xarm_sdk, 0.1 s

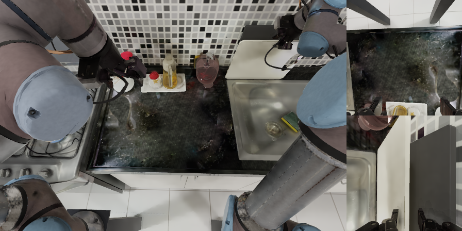R 754 -436 272, 48 0 -88, 88 0 48, 33. L 399 150 399, 17 -16 -97, 3 99 -16, 88. Camera 72 1 806, 49 2 -87, 2 -100 -1
right.set_servo_cartesian([754.4, -436.0, 271.7, 151.1, 0.0, 89.9])
right.set_gripper_position(319)
left.set_servo_cartesian([399.0, 149.9, 399.3, -170.6, 9.8, -180.0])
left.set_gripper_position(850)

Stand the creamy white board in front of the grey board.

right.set_servo_cartesian([765.8, -435.7, 276.2, 135.1, 0.2, 89.9])
right.set_gripper_position(327)
left.set_servo_cartesian([399.1, 149.8, 399.6, -170.6, 9.8, -180.0])
